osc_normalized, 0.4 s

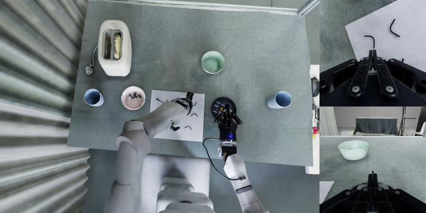R 467 -178 60, 99 -2 -17, -2 -100 0, 4. L 473 4 43, 26 -27 -93, -88 32 -34, 4. Camera 298 130 1049, 15 1 -99, 6 -100 0

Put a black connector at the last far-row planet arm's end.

[0.000, 0.000, 0.000, 0.000, 0.000, 0.000, 1.00, -0.001, -0.046, -0.066, -0.036, -0.016, 0.031, 0.98]
